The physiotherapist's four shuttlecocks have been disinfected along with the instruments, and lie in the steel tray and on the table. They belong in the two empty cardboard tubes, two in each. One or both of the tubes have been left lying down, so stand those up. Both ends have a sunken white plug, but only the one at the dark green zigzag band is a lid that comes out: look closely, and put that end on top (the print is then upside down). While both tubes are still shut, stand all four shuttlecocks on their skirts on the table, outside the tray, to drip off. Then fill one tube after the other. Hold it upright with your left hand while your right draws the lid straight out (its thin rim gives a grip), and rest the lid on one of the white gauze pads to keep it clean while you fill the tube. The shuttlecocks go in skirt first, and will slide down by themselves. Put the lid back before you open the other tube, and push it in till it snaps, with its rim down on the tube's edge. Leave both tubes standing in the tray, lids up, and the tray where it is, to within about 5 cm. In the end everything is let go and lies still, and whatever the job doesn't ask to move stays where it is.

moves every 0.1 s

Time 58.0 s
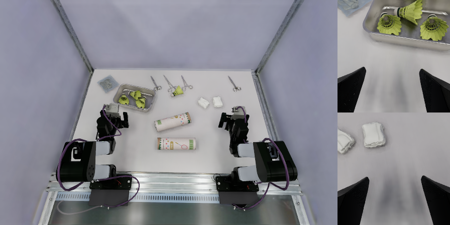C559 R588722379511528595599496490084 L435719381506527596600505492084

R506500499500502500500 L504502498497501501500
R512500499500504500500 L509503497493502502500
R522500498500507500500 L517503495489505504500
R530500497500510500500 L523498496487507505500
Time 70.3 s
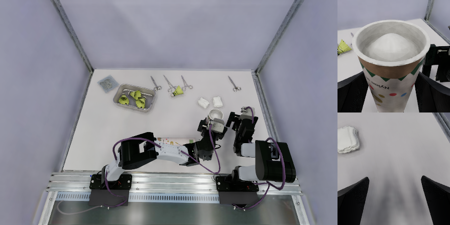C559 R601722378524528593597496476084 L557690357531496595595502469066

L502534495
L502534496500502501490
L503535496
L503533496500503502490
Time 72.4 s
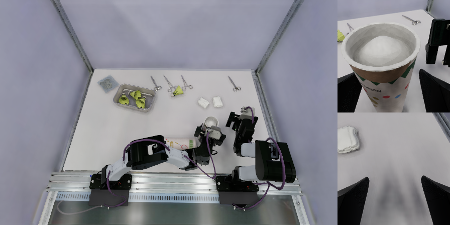C559 R601722378524528593597496476084 L557705355532497595595503468083

L501498500
L500498501
L500498501
L500498501
L500498500
L500498500
L500498501
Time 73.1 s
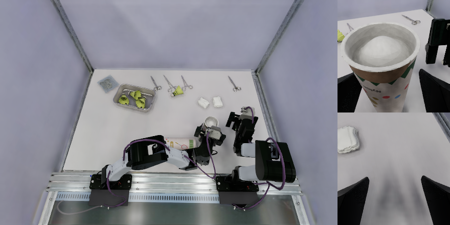C559 R601722378524528593597496476084 L557705355532497595595503468083

L500498501
L500497501
L500497501
L500497500
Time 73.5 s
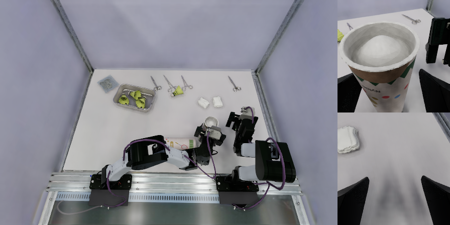C559 R601722378524528593597496476084 L557705355532497595595503468083

L500497500
L500497501
L500497500
L500498500
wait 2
R498501493497498500500 L494498497
R495503487493495499500 L488497495
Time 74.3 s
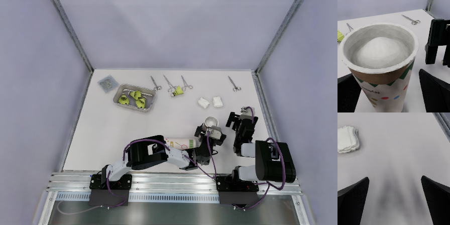C559 R601722378524529593597496476084 L557705355532497595595503468083

R492503478489492499500 L483495486500498499500
R489505472486490498500 L479494478
R486511467483488498500 L479491470500497499500
R485519464479487498500 L477492466500497501500
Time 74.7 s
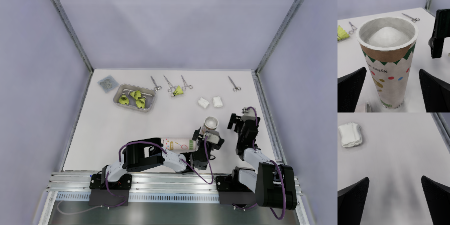C559 R600717372520532593598492481084 L554703348533498594594504467083

R484523461477486498500 L473493469500498507500
R484521460477485498500 L469495474500500513500
R483515459479485497500 L463489483498504518500
R484510457480485496500 L459485490497509521500
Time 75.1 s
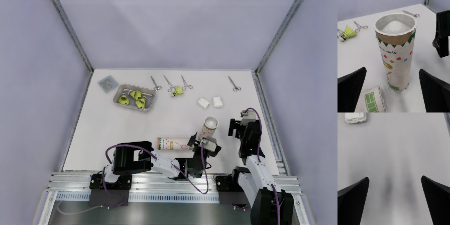C559 R598717363513543589599487492084 L546698340536501593593511464083

R486511466483488498500 L467491495497508517500
R488511467483490498500 L468501504496509517495
R489512467484491498500 L467518513495508519495
R490509465484492497500 L460529520493509523500
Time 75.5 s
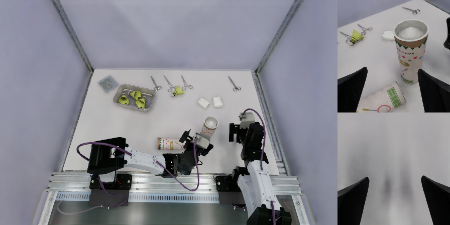C559 R596717356509551585599483499084 L538691339542506590589517457079

R491502464486493496500 L455523525492508521500
R492499464486495495500 L456517524490508518500
R493501462485496495500 L457518521489509517500
R494507468486497496500 L469522513491508515500
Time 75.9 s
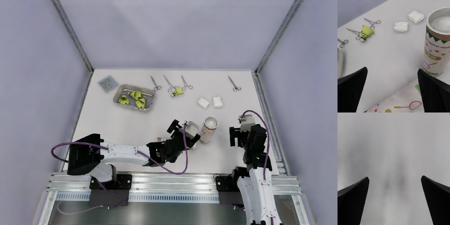C559 R595712348508556582598478505084 L523690349545520587583526451079

R492504471488497496500 L469525512490508515494
R489500475490496495500 L467524512489507515494
R485492477492494495500 L459522516487507515495
R490493481494496496500 L465517514490505512500
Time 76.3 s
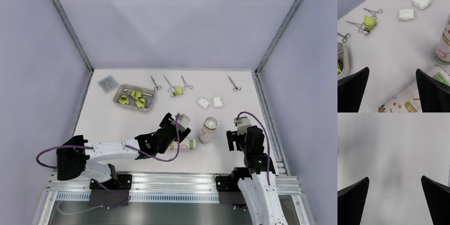C559 R591710343505561579595474514084 L514691354547531582579527445073

R492497482494499497500 L466516513489505512500
R492501482493499498500 L467518512488505513500
R488500482493498498500 L462517517487505513500
R492499485494499499500 L468508516490503509500
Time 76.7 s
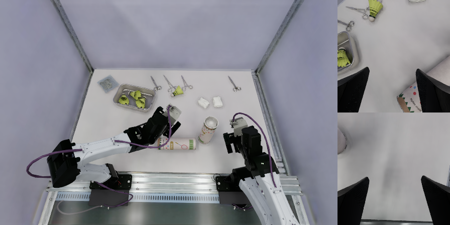C559 R586707339502563578594472520084 L502694360544545578576527441073

R493500486494500498500 L471502515490503507494
R493503486493500498500 L472501515490502507494
R490503485493498497500 L466501519488501508495
R492503487493499498500 L470502517491500507500
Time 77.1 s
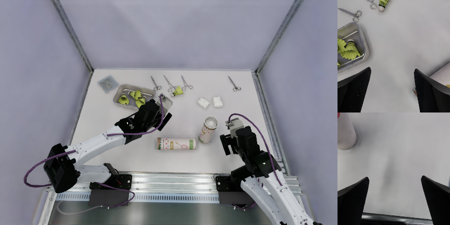C559 R582706337499565576592471526084 L492692366540553575577525441067

R494503487493500497500 L471503516490499507500
R493503487493500497500 L471505517490498507500
R489503487493498496500 L466503522488496507500
R491503488494498497500 L471506521490496507500
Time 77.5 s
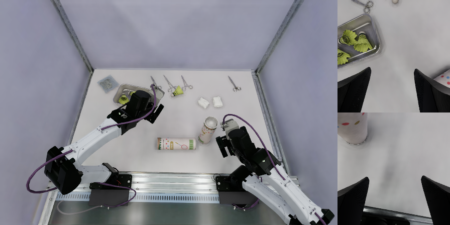C559 R577705335495568573590471533084 L482688372534560573580523444067

R490503487493497496500 L473513522488495507494
R488503485491496495500 L473518523486494508494
R483503483490493494500 L470518529485492507495
R479504482489489493500 L468522534483489507500
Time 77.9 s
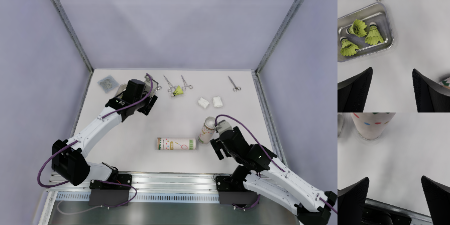C559 R569705332489573568585471544084 L473689380524569569584521450062

R479504482489488492500 L471526533482489507500
R484503484491490492500 L479528527483491506500
R482502485491488492500 L484534526481491505493
R480503485490487491500 L486538526480490503493
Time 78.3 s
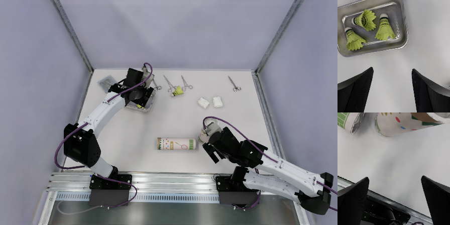C559 R561705329485578561576470557084 L467694390514579560588519456058

R482503486490487492500 L489536525481490502495
R480504486489485492500 L491542524480490502500
R479504486488484491500 L494545521479491501500
R479504486489483491500 L497543521481491500500
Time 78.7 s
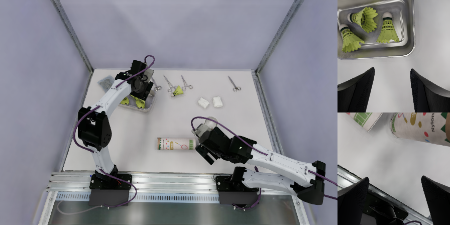C559 R554705327484584552567471568084 L466702400507587548591514461055

R474503488487480491500 L497547522480491499493
R472505489486478489500 L496548521479491499493
R478504490488482491500 L496539515482493499495
R475504494487481491500 L494539514483493498500
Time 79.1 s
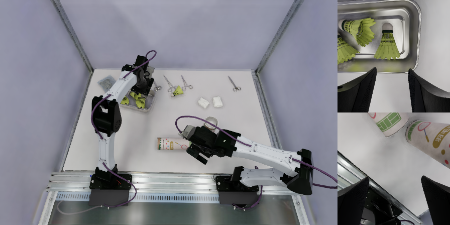C559 R546706326485590541554473579084 L466711409506592538594508466049

R474506495486479491500 L493539510482493498500
R468507501484476489500 L494535520486493498500
R467510504483474487500 L494537525489494498500
R469511509482475486500 L493532511490496499500
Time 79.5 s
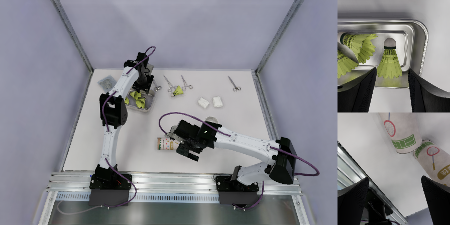C559 R533707329486595526534479592084 L466718418506595531596503472049

R472511511481475484500 L493525499492497500500
R475511512481476483500 L494518491493498500500
R479510512481478482500 L495514493494499500500
R492507503484483485500 L495513493495499500500
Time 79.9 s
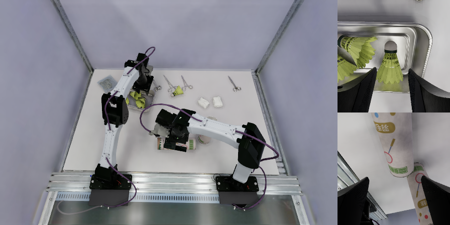C559 R519711338494599513513488598084 L466720418506596528596502473049

R496505500486486486500 L496512495495499500500
R501503496487489488500 L496512496496499500500
R498502498488490488500 L496511496496499500500
R500505497489492489500 L497510497497500500500
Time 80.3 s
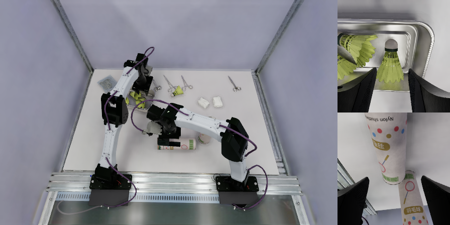C559 R512712343499600508503492600084 L465721418506596527596501474049

R504505494490495490500 L498510498
R507503492491496492500 L500509498
R507501491492498493500 L501506499
R506501492492498494500
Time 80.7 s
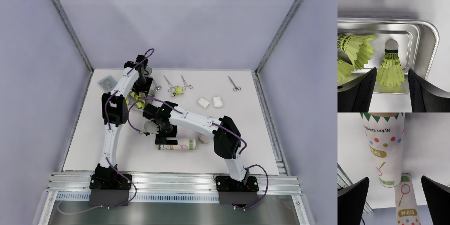C559 R510713344502600506500494600084 L464723417506597524597501474049

R506502492492498494500 L501498500
R506503492492498494500 L501497501
R506503492492499494500 L501497501
R508502490493499494500 L500497501
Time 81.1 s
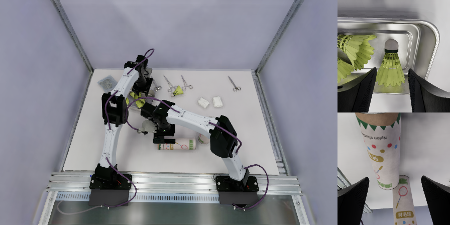C559 R507714346502600506499494600084 L464724417506597524596501474049

R511501488493499494500 L500497501
R513501487493499494500 L500497501
R513501487493499494500 L500497501
R513501487493499494500 L500497501
R513501487493499494500 L500497501
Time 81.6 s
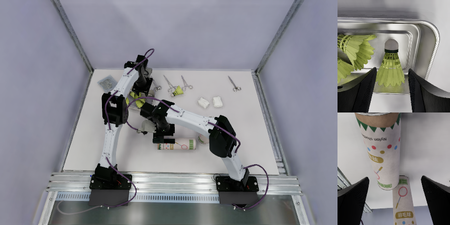C559 R508714346502600505499495600084 L464724417506597524596501474049

R512501488493499495500 L500497501
R510501490495499496500 L500498501
R507501494496499497500 L500498501
R504501497 L500498501
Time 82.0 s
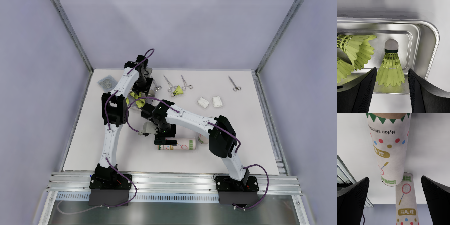C559 R510714343506600500498500600084 L464724417506597524596501474049

R503501498 L500498501
L500498501
L500498501
L501498501
R496506501501501501500 L500498501
R493511501 L500498501
R488521500502502501500 L500498501
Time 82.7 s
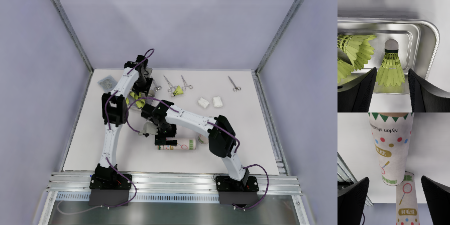C559 R510714343507600499498501600084 L464724417506597524596501474049

R483530500502502502500 L500498500
R482536499502502502500 L500498501
R481537499502502502500 L500498501
R482534499503501503500 L500498500
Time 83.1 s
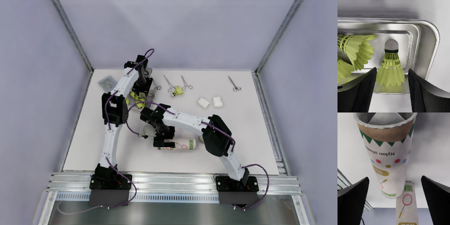C559 R508722344508600498499502600084 L464724417506597524596501474049

R484531498503501504500 L500498500
R491529496502501502500
R497527495501501500500
R497520496
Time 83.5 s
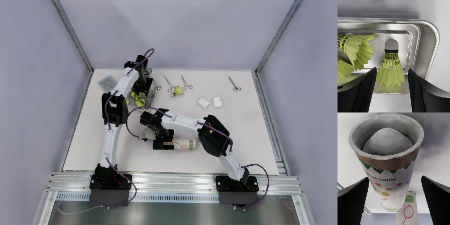C559 R507731343508600498499502600084 L464724417506597524596501474049

R496514496
R494507497
R494505497
R495505496501501501466
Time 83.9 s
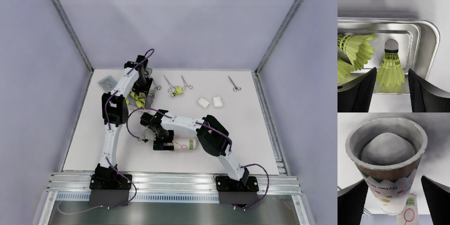C559 R507732343508600498499502600084 L464724417506597524596501473049

R495504496501501501466 L501498501
R496504496501501501475 L501497501
R498503497501501500486 L500497501
R499503498501500500486 L500498501
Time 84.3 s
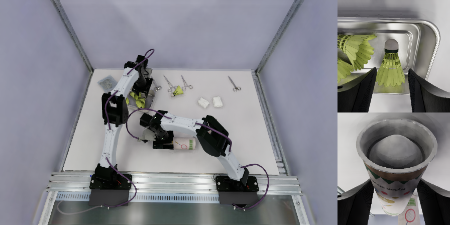C559 R507733343508600499499501600065 L464724417506597524596501473049

R499503498500500500486 L500498501
R500498498 L501498501
R501493497
R504484496498500499490
R506475494498500498490
